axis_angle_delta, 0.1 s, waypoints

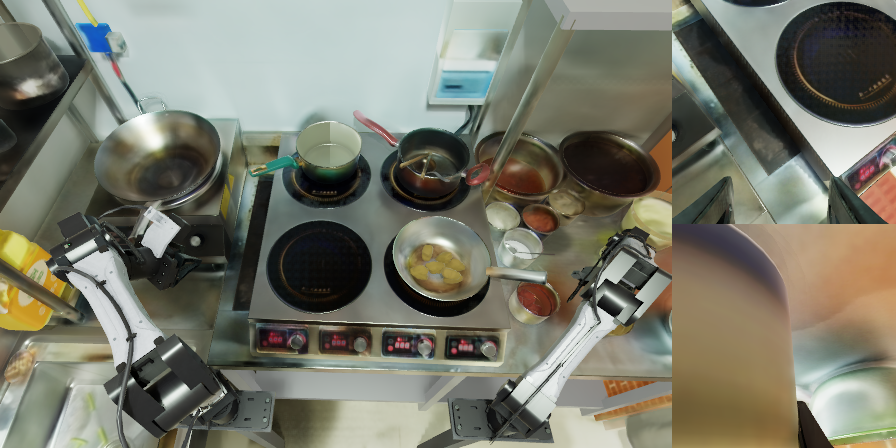R 316 -723 88, -30 -46 -84, 75 -66 9, 10. L 247 370 407, 57 -42 -71, -58 -81 1, 47. Camera -131 45 1083, 57 3 -82, 4 -100 -1

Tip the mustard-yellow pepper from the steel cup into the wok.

right position: -2.1 0.3 -1.1; rotation: 0.27 0.96 0.11 6.2; gripper: 0.0
left position: 0.0 0.0 0.0; rotation: 0.86 0.02 0.51 0.4; gripper: 4.7
